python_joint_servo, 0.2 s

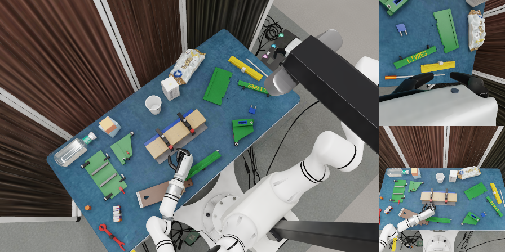R joints 27 -50 -21 -86 -76 93 17, 377 -464 278, 44 28 -86, 86 16 49, 27, tips -10 75 129, -8 125 135, -15 88 81, -33 87 76, -52 92 73. L joints -6 -115 -56 -68 -155 47 36, 388 90 89, 91 0 -41, 3 -100 5, 36, tips -7 69 138, -6 127 145, 6 89 89, 23 90 84, 42 97 82. Camera 139 207 1201, 26 -21 -94, -64 -77 0
right.servo_j([0.478, -0.868, -0.372, -1.510, -1.324, 1.626, 0.291])
right.gripper.move(0.027)
right.move_thumb(-0.010, 0.075, 0.129)
right.move_index(-0.008, 0.125, 0.135)
right.move_middle(-0.015, 0.088, 0.081)
right.move_ring(-0.033, 0.087, 0.076)
right.move_little(-0.052, 0.092, 0.073)
left.servo_j([-0.098, -2.015, -0.975, -1.189, -2.706, 0.828, 0.628])
left.gripper.move(0.036)
left.move_thumb(-0.007, 0.069, 0.138)
left.move_index(-0.006, 0.127, 0.145)
left.move_middle(0.006, 0.089, 0.089)
left.move_ring(0.023, 0.090, 0.084)
left.move_little(0.042, 0.097, 0.082)

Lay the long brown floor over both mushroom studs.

right.gripper.move(0.032)
right.move_thumb(-0.010, 0.076, 0.129)
right.move_index(-0.008, 0.124, 0.135)
left.servo_j([0.010, -1.975, -0.938, -1.350, -2.740, 0.717, 0.528])
left.gripper.move(0.052)
left.move_thumb(-0.007, 0.066, 0.139)
left.move_index(-0.006, 0.130, 0.146)
